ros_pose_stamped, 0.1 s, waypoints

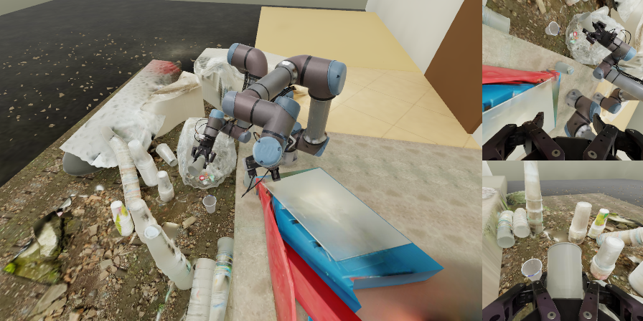R 483 324 215, 29 69 -66, 92 -39 -1, 63. L 114 585 523, -14 -65 -74, 29 -74 60, 88. Camera 192 1258 1171, 5 -72 -69, -100 -6 0
right_pose: {position: {x: 0.4829, y: 0.3242, z: 0.2145}, orientation: {x: -0.763, y: -0.500, z: -0.339, w: 0.231}}
right_gripper: {position: 0.0628}
left_pose: {position: {x: 0.1144, y: 0.5846, z: 0.5228}, orientation: {x: 0.927, y: 0.114, z: -0.116, w: 0.339}}
left_gripper: {position: 0.0876}

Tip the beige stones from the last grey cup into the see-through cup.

right_pose: {position: {x: 0.4617, y: 0.3429, z: 0.2045}, orientation: {x: -0.773, y: -0.507, z: -0.315, w: 0.214}}
right_gripper: {position: 0.0229}
left_pose: {position: {x: 0.1146, y: 0.5841, z: 0.5232}, orientation: {x: 0.927, y: 0.113, z: -0.118, w: 0.339}}
